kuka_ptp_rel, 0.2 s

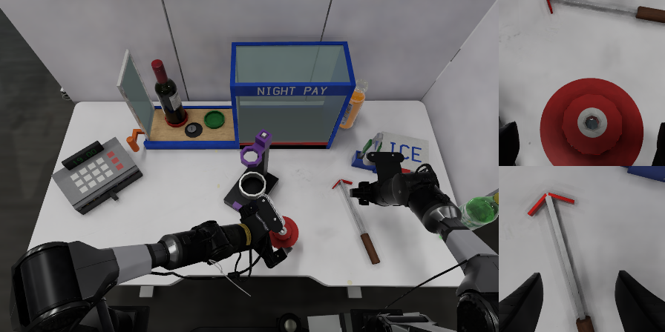R joints 3 85 -47 -3 39 4, 308 -302 119, 34 1 -94, 0 -100 -1, 52. L joints -61 96 -49 -3 4 4, 209 -59 120, 32 -60 -74, -88 -48 2, 98. Camera -4 -9 855, 47 2 -88, 2 -100 -1

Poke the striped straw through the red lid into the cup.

L: PTP_REL {A1 2.11, A2 -7.21, A3 5.45, A4 -3.76, A5 6.77, A6 7.96}
L: GRIP(99.2)
